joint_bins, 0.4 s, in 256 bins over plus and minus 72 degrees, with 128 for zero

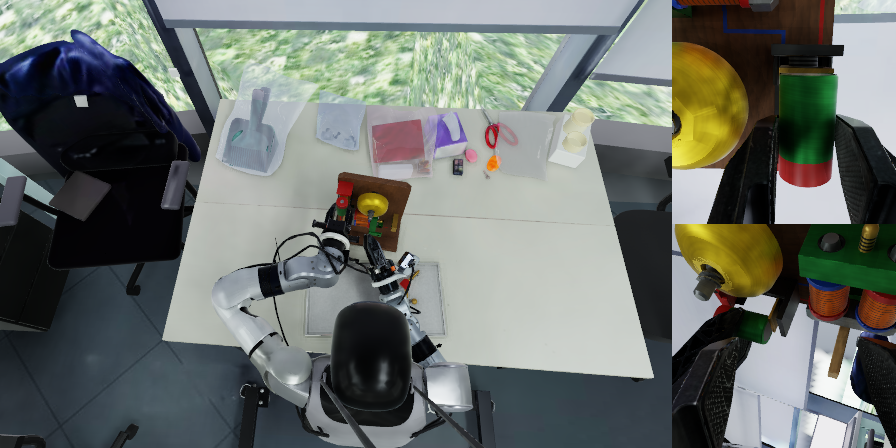R joints -14 -10 31 -12 93 -10 16, 320 -6 178, 83 42 37, 37 8 -93, 60. L joints -85 64 -61 -32 72 -10 -70, 363 59 250, 95 -14 -29, 14 99 0, 26. Camera -33 51 1038, 41 2 -91, 4 -100 -1

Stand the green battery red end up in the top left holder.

128 128 128 128 128 128 128 183 128 128 127 129 129 128 128 37
